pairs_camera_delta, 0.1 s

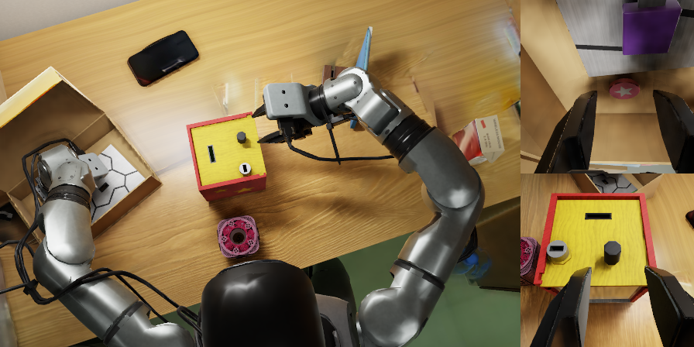R 1 -74 803, -80 27 54, -19 -96 19, 36. L -373 60 927, -33 42 85, 62 77 -14, 39. Camera 942, 0 -19 -98

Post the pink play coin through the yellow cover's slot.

R: position x=+0 y=+0 z=+0 rotation rx=+0.0 ry=+0.0 rz=+0.0 grip=+1 | L: position x=-2 y=+1 z=+5 rotation rx=-0.1 ry=-0.6 rz=+0.2 grip=+1
